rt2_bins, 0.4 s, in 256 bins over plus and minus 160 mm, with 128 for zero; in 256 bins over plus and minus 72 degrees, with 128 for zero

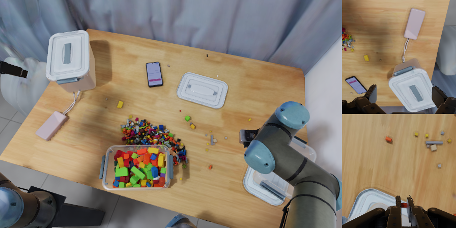R 414 -410 132, 0 0 -100, 98 17 0, 12. L 375 413 399, 44 1 -90, -1 100 1, 88. Camera 100 -175 897, 46 13 -88, 27 -96 0

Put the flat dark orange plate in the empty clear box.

0 130 51 129 128 128 122 254 128 128 128 128 128 128 0
